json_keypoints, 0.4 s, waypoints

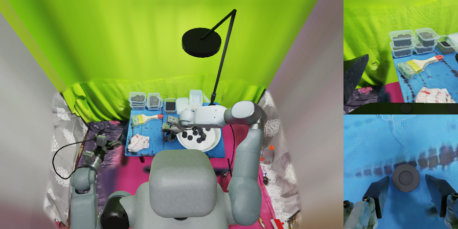R 485 52 13, 5 42 -91, 99 -13 -1, 48. L 423 327 248, 93 -26 -26, -27 -96 -1, 101. Camera -104 22 1216, 54 -1 -84, -3 -100 -1
{"right": {"points": [478.8, 2.2, 121.9, 450.9, 56.9, 13.2, 518.5, 48.0, 12.8]}, "left": {"points": [311.0, 358.8, 279.1, 406.0, 269.0, 247.5, 439.1, 385.8, 248.3]}}

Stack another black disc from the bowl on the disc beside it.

{"right": {"points": [483.3, -42.9, 188.3, 455.9, 12.4, 79.9, 523.3, 3.7, 79.7]}}
